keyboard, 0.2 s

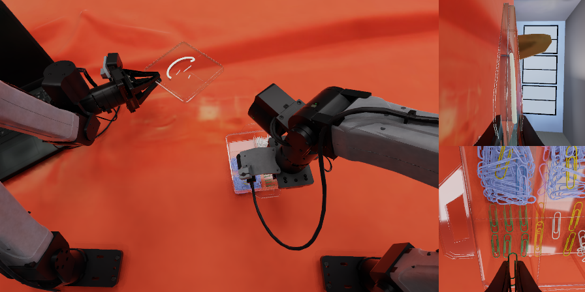R 130 502 150, 1 100 1, -12 -1 99, 7. L -166 452 376, 85 10 52, 8 -100 6, 14. Camera 565, -1 92 40, 100 1 0

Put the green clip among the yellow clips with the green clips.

R> f9 x4 L> x5
